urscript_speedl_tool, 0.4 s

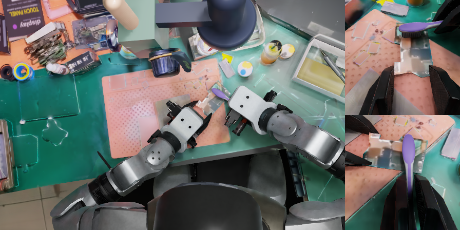R 22 848 53, -61 70 38, 55 3 84, 7. L -42 853 37, 54 59 60, 73 2 -68, 35. Camera 865, -13 99 3, 99 13 0

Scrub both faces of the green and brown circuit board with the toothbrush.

speedl(in_tool([-0.002, 0.019, -0.002, 0.00, 0.00, 0.00]), a=5) # right
rq_move(255) # right
speedl(in_tool([0.000, 0.000, 0.000, 0.00, 0.00, 0.00]), a=5) # left
rq_move(255) # left
